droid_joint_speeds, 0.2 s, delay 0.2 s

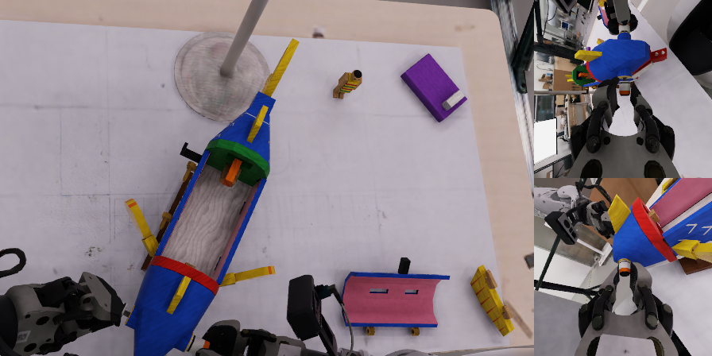R joints -90 -56 27 -86 -44 -24 -13, 149 66 117, 30 94 -18, 63 -34 -70, 18. L joints 82 -28 -34 -91 130 5 40, 199 176 121, 11 -86 -49, -62 33 -72, 18. Camera 147 199 852, 26 -28 -92, -8 -96 27

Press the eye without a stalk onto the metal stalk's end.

[0.01, 0.00, 0.00, 0.00, 0.01, 0.00, 0.01, 1.00, 0.01, -0.01, 0.01, -0.02, 0.01, 0.00, -0.03, 1.00]
